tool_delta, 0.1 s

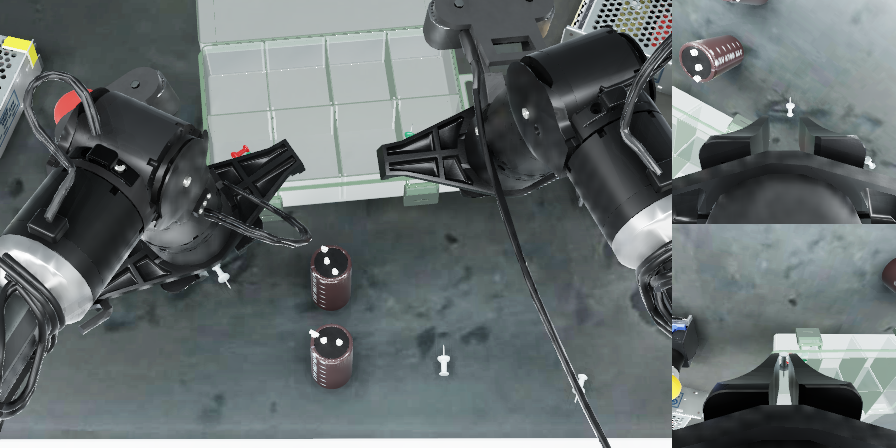R 100 778 472, -15 93 35, -98 -8 -18, 7. L -84 808 423, 11 96 25, -83 23 -52, 26. Camera 853, 0 88 48, 100 0 0

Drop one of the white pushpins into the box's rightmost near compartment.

R493502501499498499493 L501501509498501500501
